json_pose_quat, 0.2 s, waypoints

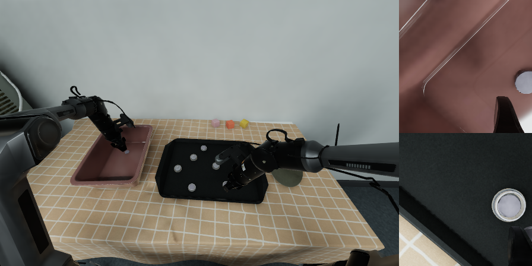R 256 -112 55, 21 16 -96, 60 -80 0, 18. L 437 354 49, 8 -6 -99, -71 -71 -1, 35. Camera -2 13 534, 73 -1 -68, -1 -100 0
{"right": {"position": [0.256, -0.112, 0.055], "rotation": [0.044, -0.939, -0.316, -0.128], "gripper": 0.018}, "left": {"position": [0.437, 0.354, 0.049], "rotation": [0.013, 0.923, -0.382, 0.048], "gripper": 0.035}}

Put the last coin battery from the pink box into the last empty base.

{"right": {"position": [0.255, -0.109, 0.054], "rotation": [0.046, -0.938, -0.317, -0.130], "gripper": 0.012}, "left": {"position": [0.433, 0.349, 0.047], "rotation": [0.019, 0.924, -0.380, 0.045]}}
